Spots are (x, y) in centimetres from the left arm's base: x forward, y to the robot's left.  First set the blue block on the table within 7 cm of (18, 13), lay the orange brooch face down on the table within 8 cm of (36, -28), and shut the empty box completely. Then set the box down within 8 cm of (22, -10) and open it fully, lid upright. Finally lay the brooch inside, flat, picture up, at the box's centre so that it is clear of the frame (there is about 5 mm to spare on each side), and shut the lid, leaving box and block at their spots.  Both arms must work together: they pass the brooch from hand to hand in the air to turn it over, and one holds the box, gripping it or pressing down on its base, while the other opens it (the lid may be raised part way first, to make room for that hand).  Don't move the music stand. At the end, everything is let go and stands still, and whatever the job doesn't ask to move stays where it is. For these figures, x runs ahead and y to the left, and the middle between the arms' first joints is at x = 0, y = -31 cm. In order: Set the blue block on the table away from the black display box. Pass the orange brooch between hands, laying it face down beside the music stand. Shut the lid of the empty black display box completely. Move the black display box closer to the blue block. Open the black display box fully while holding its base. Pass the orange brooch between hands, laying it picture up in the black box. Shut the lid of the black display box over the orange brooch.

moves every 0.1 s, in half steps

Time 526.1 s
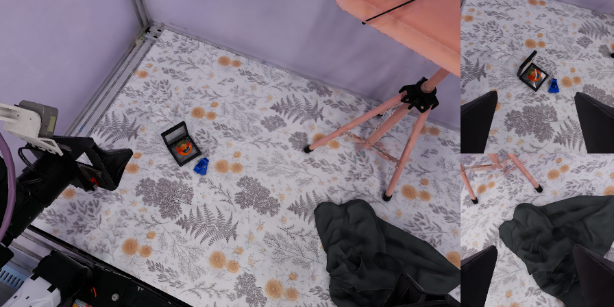C567 R578627248547538580578526443085 L443621306538530588592477468085

L509516505493492499500
L517530508487484499500
L531560517471470499500
L540586527460456497500
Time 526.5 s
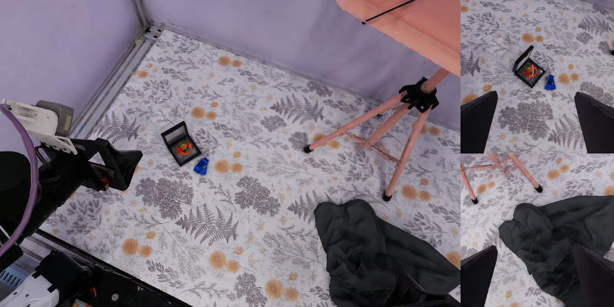C567 R578627248547538580578526443085 L448626306535537586593475473085

L542608537451438497494
L539610542448424496494
L540600544449416493492
L543592545453414492500
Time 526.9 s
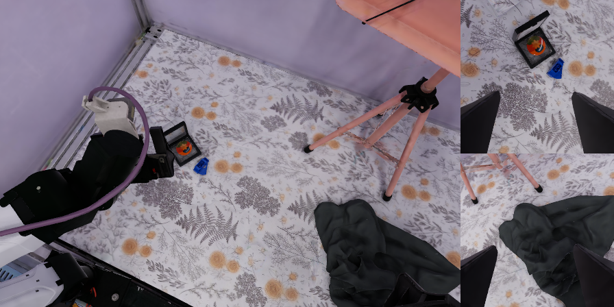C567 R578627248547538580578526443085 L458648312510565575597477507078

L545594540453414492494
L547594534453416492500
L549600529452418494495
L551606522448420496500
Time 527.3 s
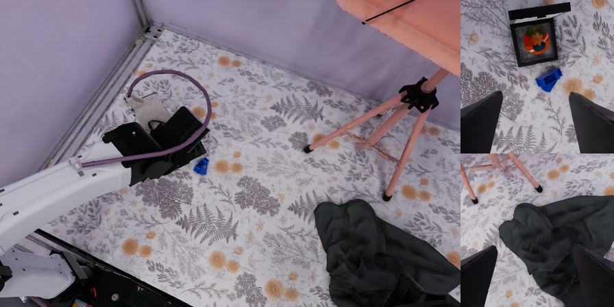C567 R578627248547538580578526443085 L469665319486582555586483547072

L545600514448426496500
L538590503451434497500
L517564495460446497500
L502540490468458501500
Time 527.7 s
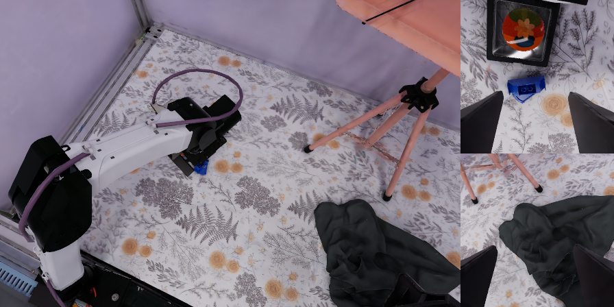C567 R578627248547538580578526443085 L479680324476592532569493572071

L491514484479472502500
L487500484486482504500
L482496484489490505500
L481494486492494506500
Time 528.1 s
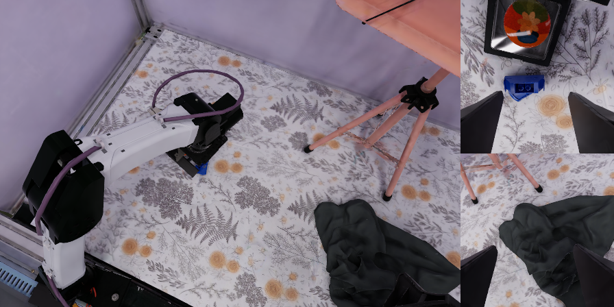C567 R578627248547538580578526443085 L480681323476594525564496577071

L483494490493494505500
L482494493494494507500
L482496494496496506500
L487498495496498506500
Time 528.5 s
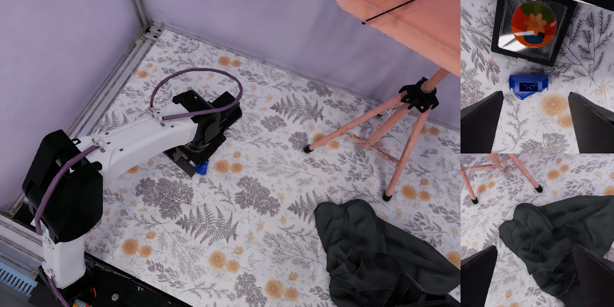C567 R578627248547538580578526443085 L478680322474594523562498578071

L491502495
L495502498
hold
hold
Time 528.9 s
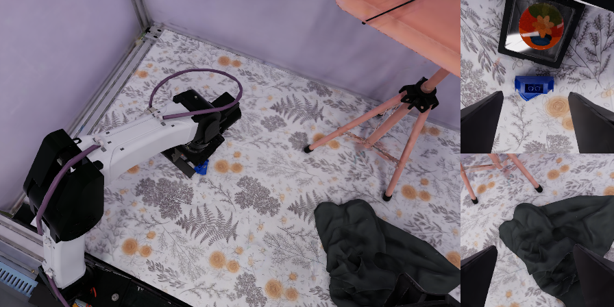C567 R578627248547538580578526443085 L477680322472594521562500579071

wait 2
L500514500502496499500
L497528499500492500500
L497538499500492500500
L496546495500494500500
L496538495
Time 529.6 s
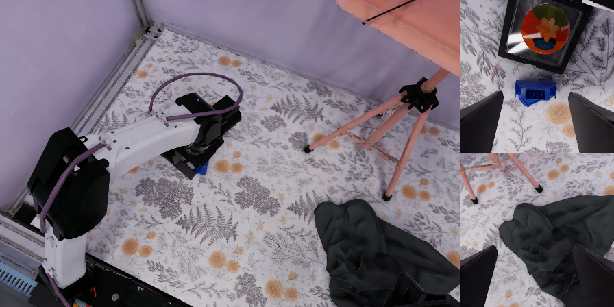C567 R578627248547538580578526443085 L477684321471594520560502580071

L497526499
L502514504
L501510502
L499510498
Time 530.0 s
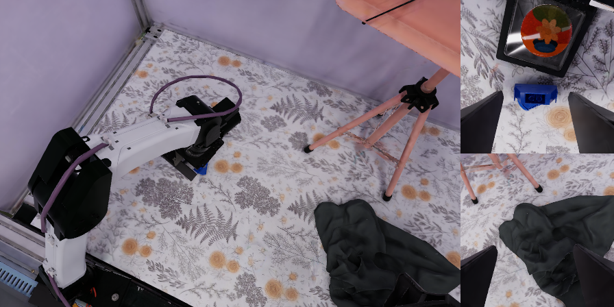C567 R578627248547538580578526443085 L477685321471594520559501581071

L497510499
L497510499
L500506500
L501502502
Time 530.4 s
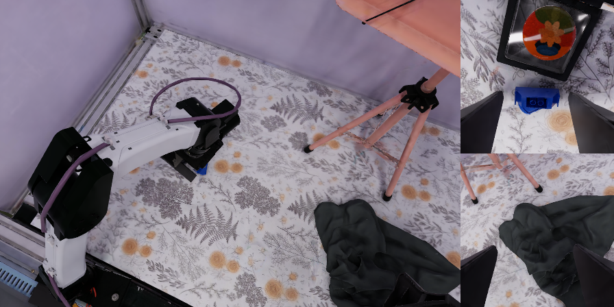C567 R578627248547538580578526443085 L477687321472594520559501581071

hold
hold
hold
hold
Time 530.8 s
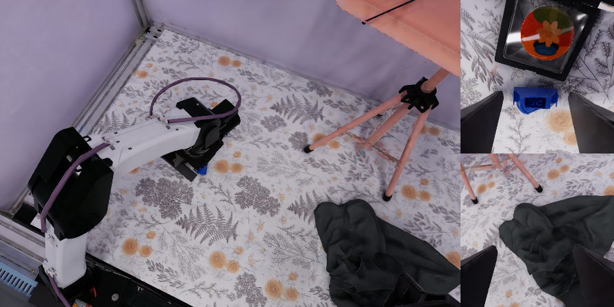C567 R578627248547538580578526443085 L477687321472594520559500581071

L499498498498500501465
L499498498498500501465
L499498498498500501474
L500498500500500500489
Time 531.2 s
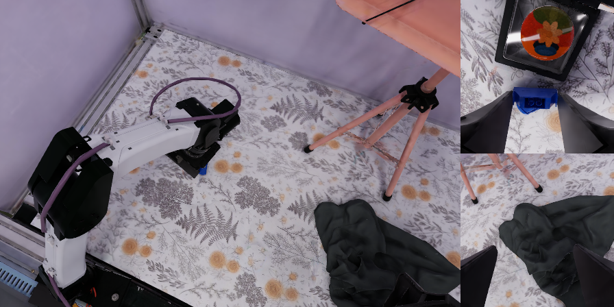C567 R578627248547538580578526443085 L477687321472594520559500581047

L500498500500500500489
L502498499500500500489
L500476500
L500452500
L483428496500504500490
L465408493502506499490
L415418479502516499490
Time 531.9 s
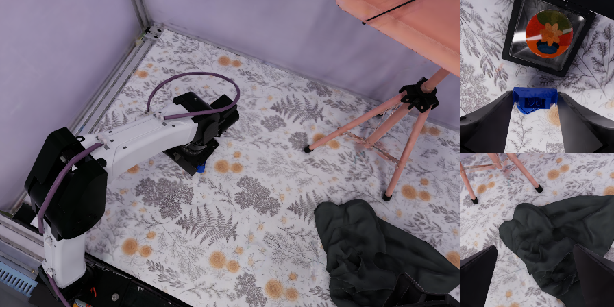C567 R578627248547538580578526443085 L475682321471594520559501581047

L379426471502524499490
L347448461502534499490
L347464471504540498490
L354480479505546496490
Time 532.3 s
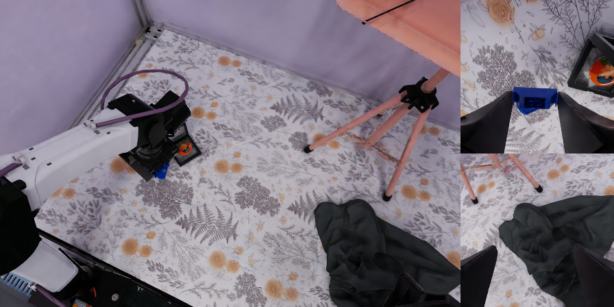C567 R578627248547538580578526443085 L453675314471594518563504577047

L360484483507548495490
L365488483508550494490
L365488483509552496490
L368494486509554496490
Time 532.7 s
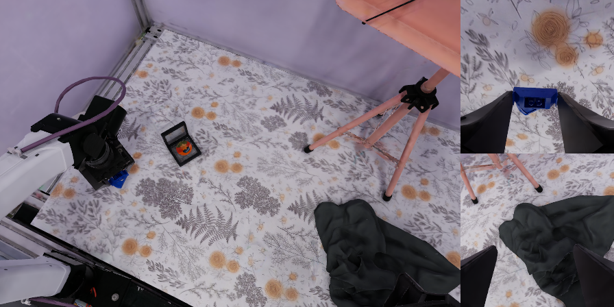C567 R578627248547538580578526443085 L425674308476595521574504568047

L370498490507556497490
L391516494508554499490
L410528499508552499490
L455546511510546498490
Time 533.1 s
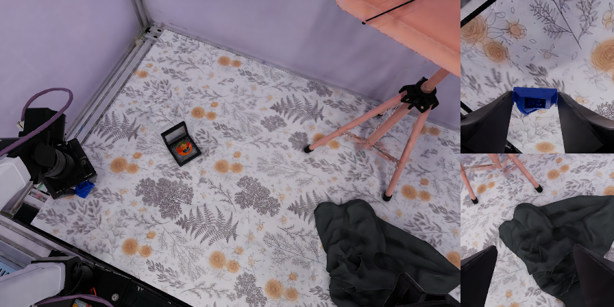C567 R578627248547538580578526443085 L406677302480595522581504559047

L481556523513536499490
L501548532517528499490
L506540534514520498490
L507518536514514498490
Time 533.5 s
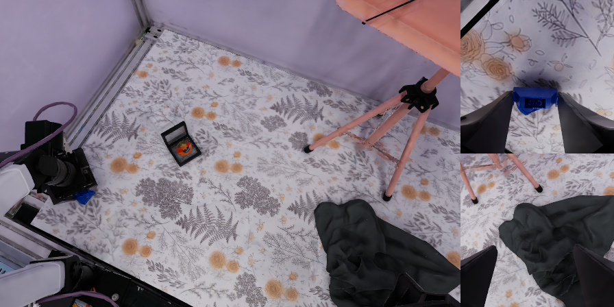C567 R578627248547538580578526443085 L404686301484596523587503549047

L505504537515512500490
L506498530514510498490
L506498524513510499490
L506498519510508498490
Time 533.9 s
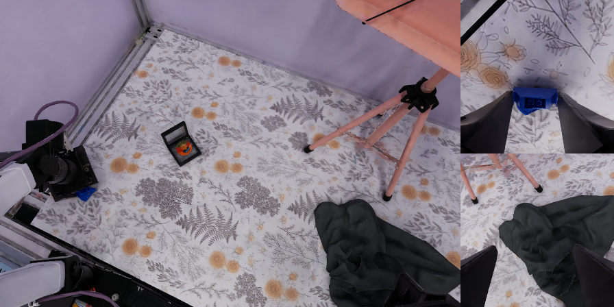C567 R578627248547538580578526443085 L404686303484595526588502548047

L505498517508508499490
L505498517508508499490
L504498514506506500490
L503498507
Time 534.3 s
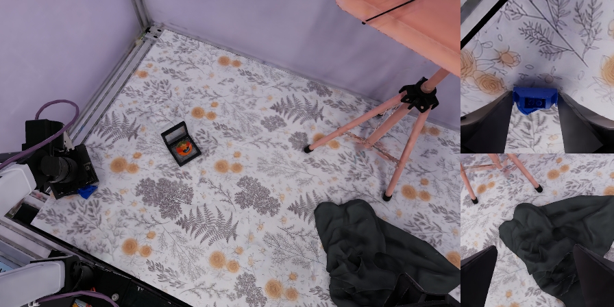C567 R578627248547538580578526443085 L404687305485594529589500546047

hold
hold
hold
hold
L499498498500498500517
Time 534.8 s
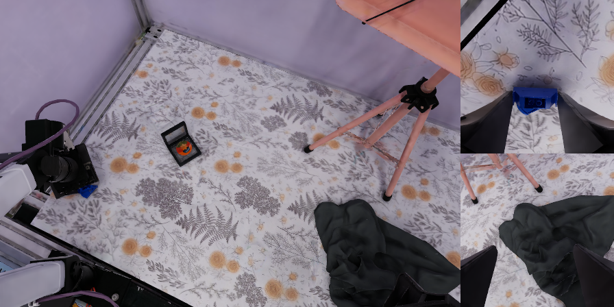C567 R578627248547538580578526443085 L404687305485594530589500545048

L499498498500498500517
L499498498500498500515
hold
hold
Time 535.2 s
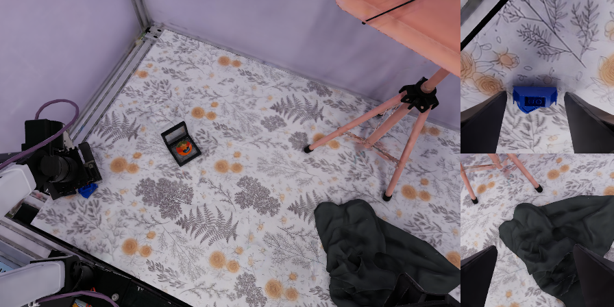C567 R578627248547538580578526443085 L404686305485594530589499545063

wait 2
L501478497
L501454497
L506426498501500502500
L509400507
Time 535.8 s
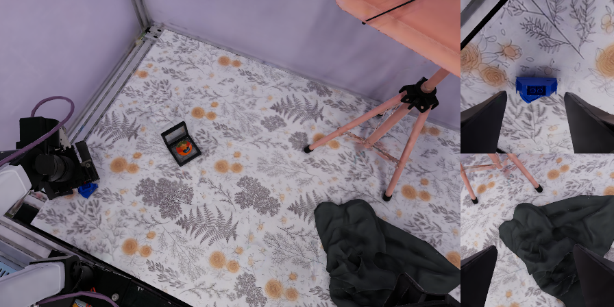C567 R578627248547538580578526443085 L404681305485594531589499545063

L540418512510500504500
L569444510514502507500
L601480507518502512500
L616494512523498514500
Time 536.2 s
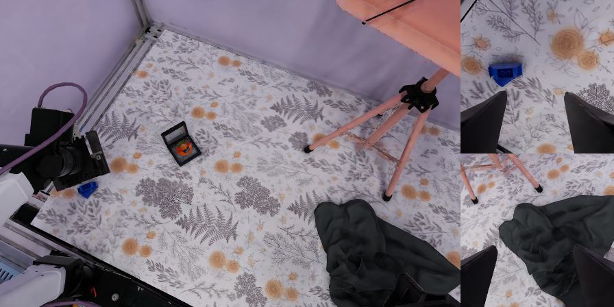C567 R578627248547538580578526443085 L417671307486590541593497537063

L621504520531492517495
L624504532538486519495
L629502548547484519494
L632500555552482519500
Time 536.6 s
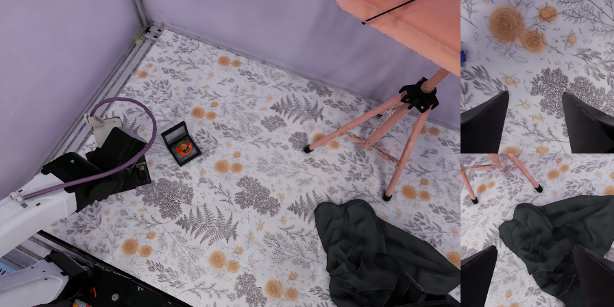C567 R578627248547538580578526443085 L439675307482584551595503530058

L633488568556482515500
L637474577561484511500
L615476588558484508500
L595484592551486507500
